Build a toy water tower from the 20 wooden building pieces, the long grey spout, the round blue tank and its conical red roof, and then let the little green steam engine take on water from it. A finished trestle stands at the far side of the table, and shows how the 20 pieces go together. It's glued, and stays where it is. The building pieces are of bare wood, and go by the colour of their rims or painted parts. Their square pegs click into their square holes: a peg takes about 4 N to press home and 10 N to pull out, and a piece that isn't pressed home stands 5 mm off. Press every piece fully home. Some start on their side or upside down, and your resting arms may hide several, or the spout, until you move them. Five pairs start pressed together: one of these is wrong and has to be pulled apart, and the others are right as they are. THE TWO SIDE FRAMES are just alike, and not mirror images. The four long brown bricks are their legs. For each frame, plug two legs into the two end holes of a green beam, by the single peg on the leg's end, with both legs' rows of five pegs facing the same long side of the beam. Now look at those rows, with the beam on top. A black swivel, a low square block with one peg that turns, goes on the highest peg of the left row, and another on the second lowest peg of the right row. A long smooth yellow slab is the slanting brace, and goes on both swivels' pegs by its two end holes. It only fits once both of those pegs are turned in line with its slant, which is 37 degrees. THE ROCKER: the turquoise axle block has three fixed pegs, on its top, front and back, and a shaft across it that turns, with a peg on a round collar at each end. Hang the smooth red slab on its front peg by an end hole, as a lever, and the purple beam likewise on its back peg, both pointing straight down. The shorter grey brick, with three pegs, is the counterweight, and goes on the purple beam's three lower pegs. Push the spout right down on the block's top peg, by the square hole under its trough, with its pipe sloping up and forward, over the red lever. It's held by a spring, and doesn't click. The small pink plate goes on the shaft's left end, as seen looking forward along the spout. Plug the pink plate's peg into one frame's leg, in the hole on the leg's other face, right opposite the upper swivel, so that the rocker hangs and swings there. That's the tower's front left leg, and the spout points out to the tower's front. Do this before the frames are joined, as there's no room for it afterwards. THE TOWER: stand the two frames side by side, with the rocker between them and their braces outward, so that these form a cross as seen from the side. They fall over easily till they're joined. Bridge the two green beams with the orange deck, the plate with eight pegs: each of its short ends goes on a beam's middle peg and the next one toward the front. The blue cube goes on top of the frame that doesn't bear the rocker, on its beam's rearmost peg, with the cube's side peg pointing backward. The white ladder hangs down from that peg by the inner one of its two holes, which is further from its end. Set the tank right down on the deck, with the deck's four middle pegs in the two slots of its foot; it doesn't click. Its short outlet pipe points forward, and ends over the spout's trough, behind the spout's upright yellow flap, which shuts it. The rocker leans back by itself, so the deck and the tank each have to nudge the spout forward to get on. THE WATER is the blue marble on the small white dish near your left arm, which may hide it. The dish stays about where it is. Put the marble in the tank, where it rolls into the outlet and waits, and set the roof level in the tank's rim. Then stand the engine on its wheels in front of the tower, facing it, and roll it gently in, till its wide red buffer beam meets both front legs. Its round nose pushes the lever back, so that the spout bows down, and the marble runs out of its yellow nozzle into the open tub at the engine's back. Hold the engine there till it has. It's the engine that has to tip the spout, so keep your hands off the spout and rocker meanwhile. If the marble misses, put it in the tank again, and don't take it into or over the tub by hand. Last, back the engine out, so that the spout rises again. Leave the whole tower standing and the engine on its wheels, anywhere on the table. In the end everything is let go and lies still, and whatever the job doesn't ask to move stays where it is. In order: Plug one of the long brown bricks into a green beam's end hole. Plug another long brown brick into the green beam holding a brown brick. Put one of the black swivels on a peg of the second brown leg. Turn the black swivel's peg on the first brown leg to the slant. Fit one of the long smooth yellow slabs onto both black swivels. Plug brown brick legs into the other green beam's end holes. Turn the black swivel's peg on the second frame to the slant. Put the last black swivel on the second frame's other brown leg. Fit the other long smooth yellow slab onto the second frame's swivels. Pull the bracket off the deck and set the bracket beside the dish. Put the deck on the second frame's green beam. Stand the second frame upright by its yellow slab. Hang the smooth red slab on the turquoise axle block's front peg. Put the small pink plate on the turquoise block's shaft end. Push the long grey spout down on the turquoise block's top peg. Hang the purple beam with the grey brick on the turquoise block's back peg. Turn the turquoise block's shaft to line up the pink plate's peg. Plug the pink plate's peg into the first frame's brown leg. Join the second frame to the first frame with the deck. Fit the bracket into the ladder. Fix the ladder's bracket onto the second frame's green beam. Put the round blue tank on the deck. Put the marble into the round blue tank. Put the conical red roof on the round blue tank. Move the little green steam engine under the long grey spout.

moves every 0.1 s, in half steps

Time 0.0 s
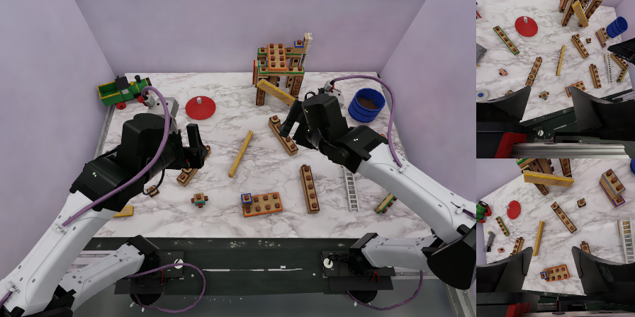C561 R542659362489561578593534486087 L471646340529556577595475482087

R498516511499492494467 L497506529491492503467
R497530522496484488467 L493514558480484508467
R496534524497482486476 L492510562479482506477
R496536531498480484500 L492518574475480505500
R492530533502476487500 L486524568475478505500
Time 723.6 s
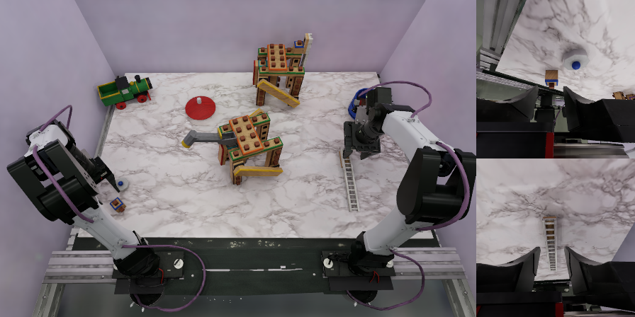C561 R598697364502596528600499497054 L400700327518597481571501570054

R499504523510498499500 L504498498
R499502516507498500500
R501500510
R499500504
hold
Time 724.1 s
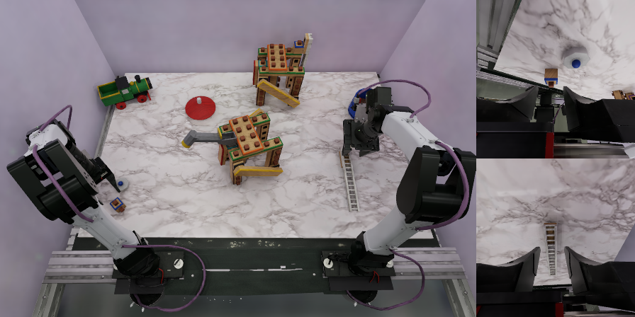C561 R598697367502595532600499497054 L401700327519596480571500571054

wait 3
R497518498 L506514494
R495534497 L514526490
R494536498 L515528488
R496534502502500501500 L518530488
R495526511 L512528493
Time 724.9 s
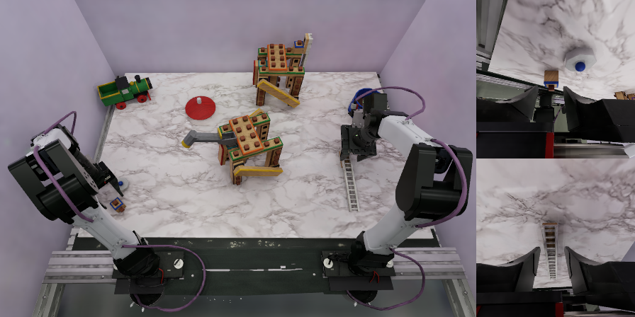C561 R598703365501595530600499497054 L402704324521595478570501571054

R496522514507500500500 L513528494505500503500
R497518512 L509520497505502503500
R495514511 L507516500507502504500
R495512511 L506514502507502504500
R495514511 L508516498505502503500
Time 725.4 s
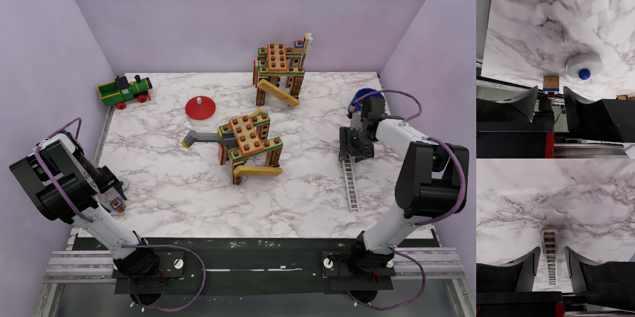C561 R598707366501595531600499498054 L404708323521595478570501571054

R494518508 L510516499505502503500
R496518507 L510516499505502503500
R494512506 L508512498505502503500
R494504506 L506508502504502505500
R496500507 L505504503504502505500
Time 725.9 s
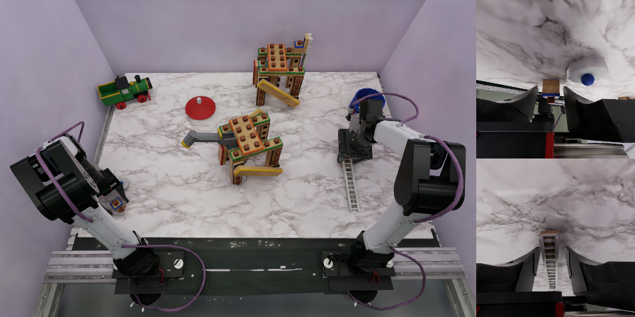C561 R598709366501595532600499498054 L405710322521595479570501572054

R494498506 L505502503504502505500
R495498504 L504500501
R493498503 L504500501
R493498503 L504498501
R496498502 L502498504
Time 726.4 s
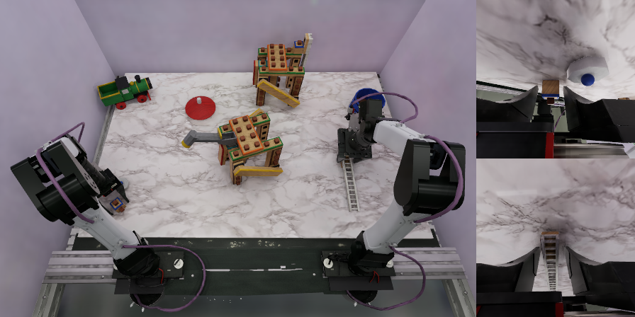C561 R597709367501595532600499498054 L405710322520596480570501572054

R497498501
hold
hold
R500500500500500500460 L499500497500500500460
R500500500500500500460 L499500497500500500460
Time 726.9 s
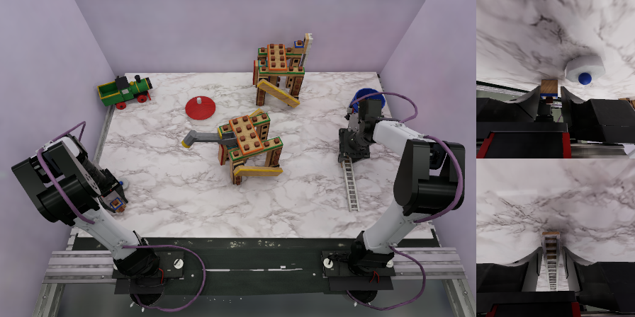C561 R597709367501595532600499498037 L405710323519596481570500571037

R500500500500500500460 L499500497500500500460
R500500500500500500470 L498500499500500500470
R500500500500500500470 L498498499500500500470
R500500500500500500470 L498498499500500500470
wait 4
R500476500 L499480502
R499454502 L499462502
R485430512506488502490 L507440504504502505490
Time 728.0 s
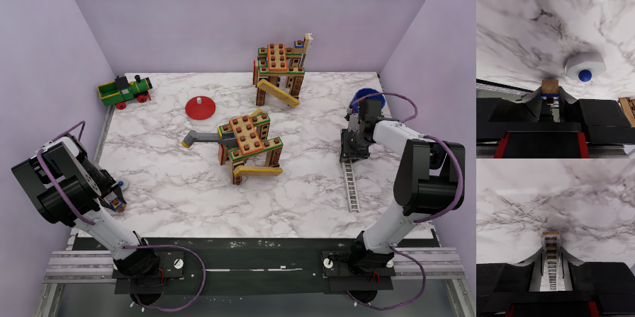C561 R597709366501595531600500498031 L405709322519596481570500571031

R472406524513478502490 L512426508506500509490
R453392538523466501490 L528426512512500518490
R442390541528456502490 L543434514516498520490
R456414531522464500490 L537458510511496517490
R455420528522462500490 L541472503512494515490
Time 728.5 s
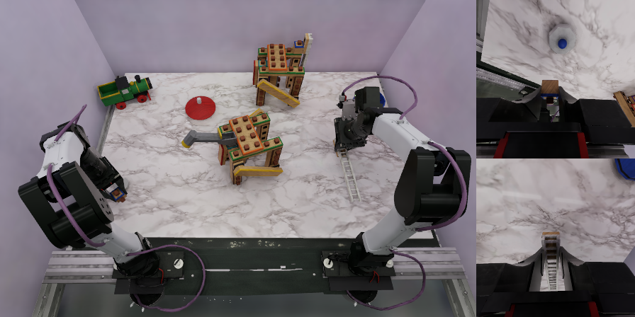C561 R589697372494592540599500515031 L410695326507600494572499570031

R452420528524460499490 L543482500512492515490
R438410531529452500490 L549482502519490518490
R431396536534448499490 L550476512528492519490
R428390536538448501490 L544478517534490518490
R429390535539448499490 L541482518535488516490
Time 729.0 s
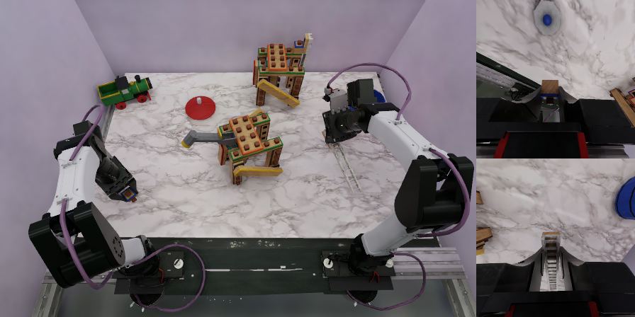C561 R577687375482586547592498539031 L421690325497600508571496570031

R450412524531460501490 L524494518524488511490
R450410524532460499490 L524494518525488509490
R446404524534460499490 L524494521528488509490
R454412522532466499490 L521498519523492508490
R445400521535462502490 L526492519528492504490
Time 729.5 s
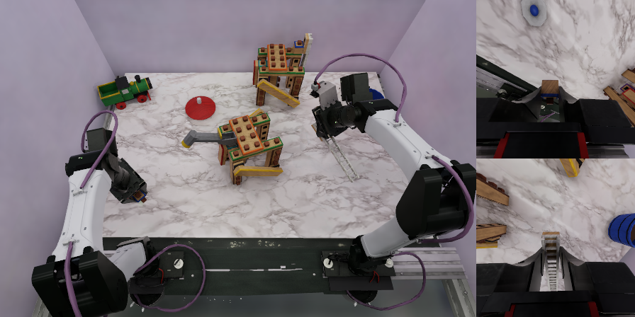C561 R568679377471581551581492558031 L428687324492597524570488571031

R442394519539460502490 L523490523531490504490
R453406519535468502490 L520496520525492502490
R445398514537464503490 L523492520529492500490
R442390515541462503490 L522490524532490499490
R451400516537466503490 L521496523527492499490
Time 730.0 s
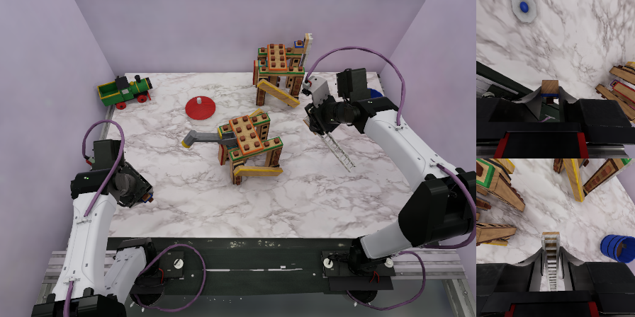C561 R560672377462575554571487569031 L433686324491592537568478570031

R443392510541462503490 L524490525530494498490
R440386508544460503490 L524486533532492495490
R450398507538468504490 L518488531527494496490
R442392505543464504490 L520484535529492493490
R438388502546462507490 L524476540534492492490
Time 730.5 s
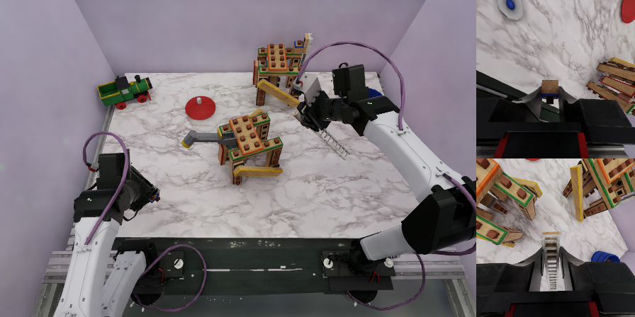C561 R551663377451568555557478579031 L439684324494585552567465566031

R430384497552456505490 L534472542538494487490
R425378491555452508490 L539464545542494484490
R424382488558452507490 L539456550542494480490
R425388483558452507490 L539452553540494479490
R425404479558454507490 L540446548540494476490
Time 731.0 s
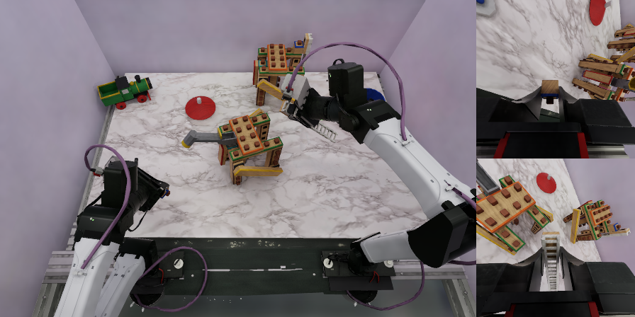C561 R538651374436555554537461584031 L446679326502573568564447556031

R427420476555454508490 L543442548539494473490
R431436471553454507490 L543438543539496471490
R432438469553456507490 L543438540537496469490
R432436465555456508490 L543434536538498468490
R434432459557456512490 L545432530537500467490
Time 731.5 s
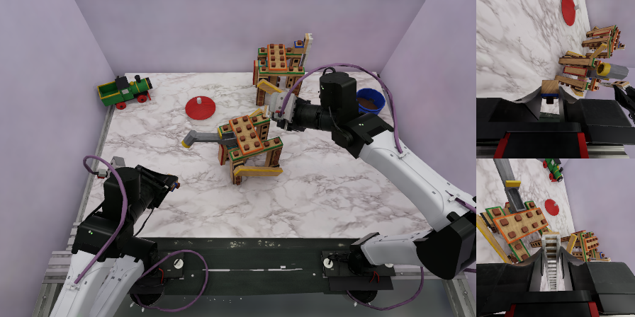C561 R525646368422543546517443581031 L454672329513559580555429544031

R437428454559458513490 L544428527536500464490
R439428450560458514490 L542426523534500463490
R442426447560458514490 L542424520533500462490
R446426445559460515490 L541424515531502461490
R451426441561462517490 L538422511529502459490
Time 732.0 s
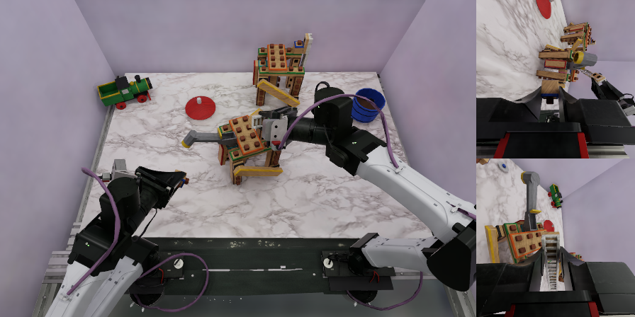C561 R513641357410527533501424565031 L463662328528541587539412528031

R454428436560462518490 L538422508529502459490
R457428431562462519490 L537420505528504458490
R461428429562462519490 L536418504526504457490
R466430425560464521490 L535416509524504456490
R469430420562466522490 L540414512524506456490
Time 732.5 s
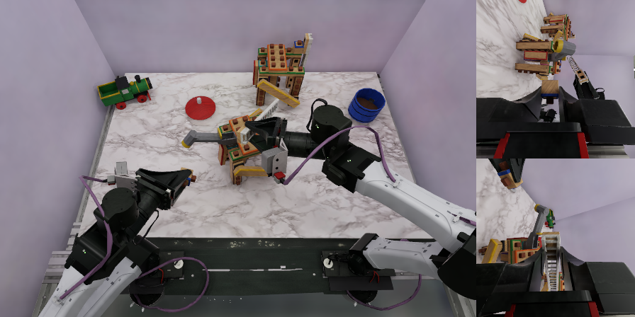C561 R504636345402514517495410542031 L469654326540524589521404517031

R474440416561466524490 L549422528522506459490
R479448416560468525490 L555426544520504463490
R485478432554472524490 L557442559516500472490
R489500447546478521490 L553454564513498480490
R494510462540484519490 L542458559516498484490
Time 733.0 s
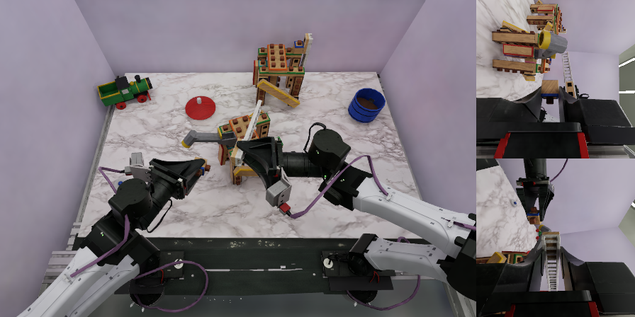C561 R500639331400504501497402520031 L478650332545518588510402515031

R497492476531490518490 L527452542517498485490
R492490487525494517490 L523452530517498485490
R491490496520498513490 L524456521516498487490
R488500499515500510490 L527464520513498487490
R490506501512500508490 L526472519511498491490
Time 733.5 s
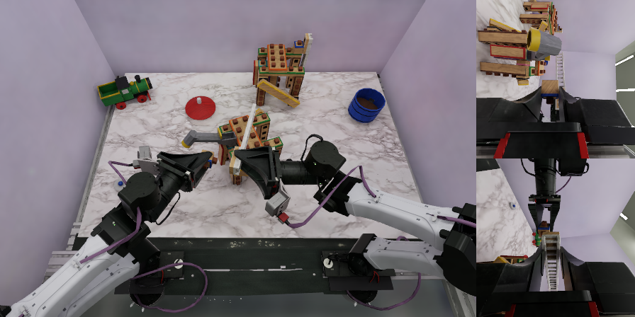C561 R499643329400499497500401513031 L483648336546514588508401512031

R493502503512502508490 L521474519509496489490
R495498504512502508490 L517474518511496491490
R495498504510502507490 L518474517509496489490
R494498506510502507490 L518476517508498491490
R496500507508504506490 L518478517508498491490
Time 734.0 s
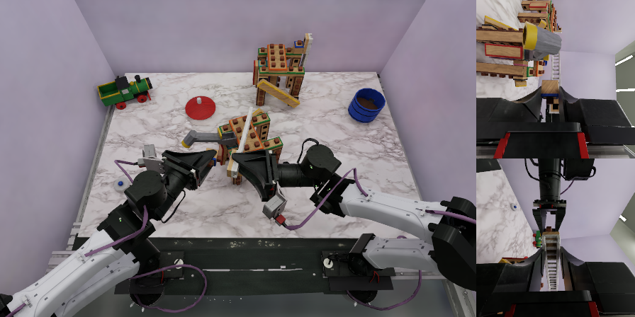C561 R497645328400498496501401512031 L485648337545513588507401511031

R497498505509504504490 L514476514508498491490
R498492506509504504490 L511474512508498491490
R500488507509504504490 L508474510508498491490
R500488507508504506490 L508474510508498491490
R500488507508504506490 L508474510508498491490
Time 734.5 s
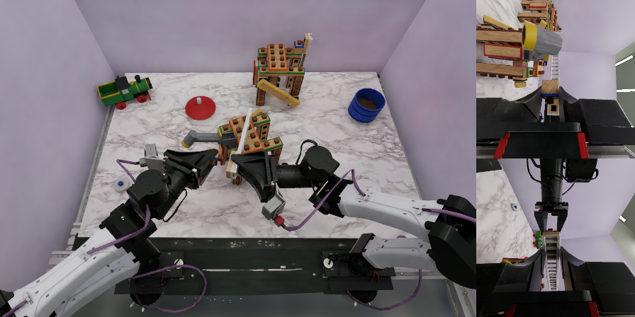C561 R497647328400498496501401511031 L486649338545513588507401511031

R500488507507504504490 L508474510508498491490
R501490506507504504490 L506476509507498493490
R502494504 L504478505507500493490
R501496503 L501480503506500494490
L500484500505500496490
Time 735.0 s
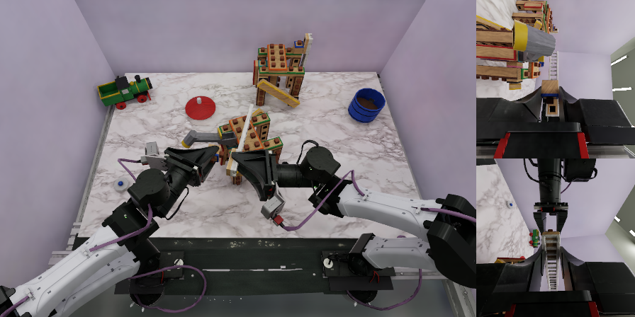C561 R497645329400496497504400508031 L487646339545510589504400509031

L500492500
hold
hold
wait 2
R500500500 L504500498501498503490
R499498502 L507498497501496503490
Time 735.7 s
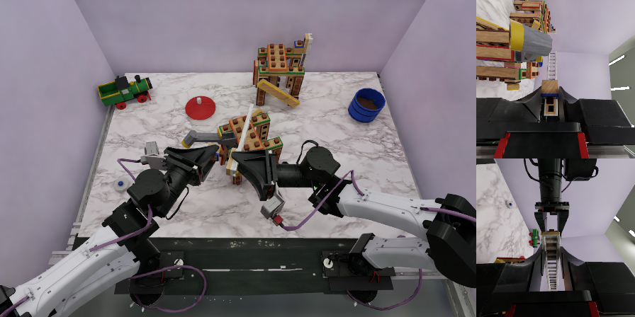C561 R497645329400496498504400507031 L487645339545508589503400507031

L512498496
L513498499
L509496501
L508492503
L506488502
